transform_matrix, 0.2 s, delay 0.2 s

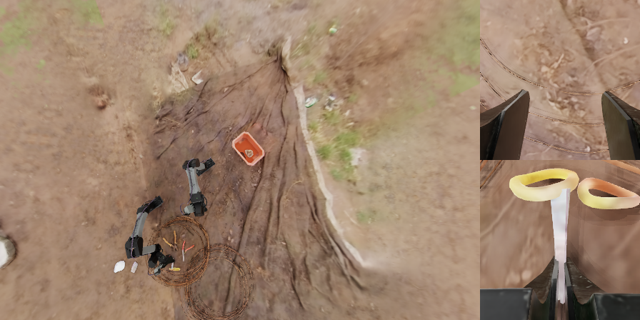R 543 -464 24, 92 2 -39, -17 -88 -44, 4. L 322 112 296, 18 -54 -82, -97 5 -25, 60. Camera 384 466 1497, -16 12 -98, 61 79 0
right matrix: 0.355 -0.171 0.919 0.543 -0.474 -0.880 0.019 -0.464 0.806 -0.442 -0.394 0.024; gripper: 0.004
left matrix: -0.175 -0.967 0.184 0.322 -0.842 0.050 -0.537 0.112 0.510 -0.249 -0.823 0.296; gripper: 0.060

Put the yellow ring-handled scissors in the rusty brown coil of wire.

right matrix: 0.362 -0.155 0.919 0.541 -0.475 -0.879 0.039 -0.460 0.802 -0.451 -0.392 0.017; gripper: 0.024
left matrix: -0.173 -0.968 0.183 0.322 -0.843 0.049 -0.536 0.112 0.509 -0.247 -0.824 0.296
